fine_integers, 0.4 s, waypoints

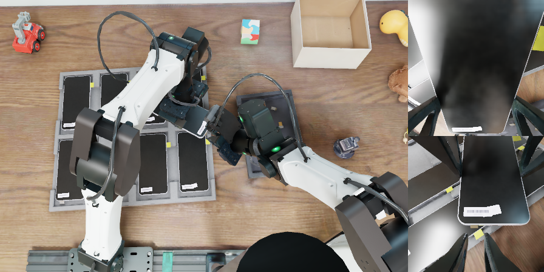R 296 4 79, 35 66 -67, 85 -52 -7, 19. L 356 71 87, -11 -5 -99, 87 -50 -7, 76. Camera 18 15 885, 33 1 -94, 0 -100 -2
29629,448,7870,-22098,-12037,-9355,1918,35640,7105,8668,-27011,-15732,1830,7602

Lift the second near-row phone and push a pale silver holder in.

28623,-6874,7766,-26166,-6792,-10636,2000,29607,15891,7992,-29767,-9366,2045,6044
